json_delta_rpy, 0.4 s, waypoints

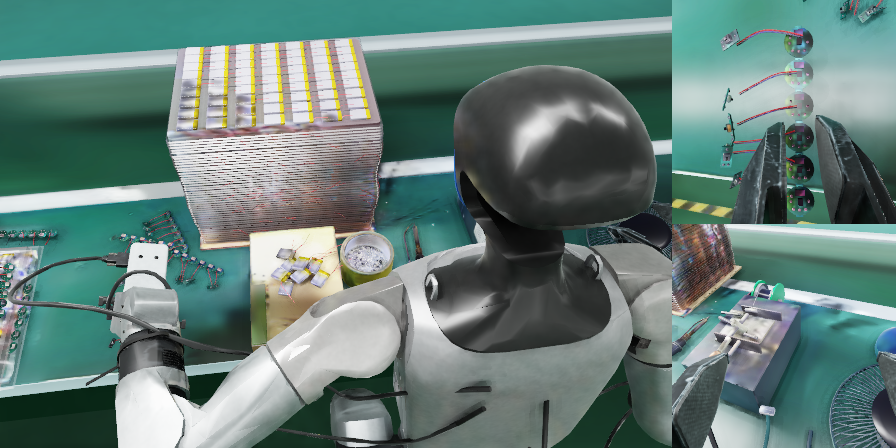R 164 -286 181, 89 35 -29, 36 -93 -4, 82. L 165 417 70, 49 25 -83, 0 -96 -29, 14. Camera -217 184 723, 61 -8 -79, -12 -99 0

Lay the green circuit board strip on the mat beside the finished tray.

{"left": {"position": {"x": 9.5, "y": 83.0, "z": -16.5}, "rotation": {"roll": 8.9, "pitch": -0.8, "yaw": -0.6}, "grip": 0.09}}
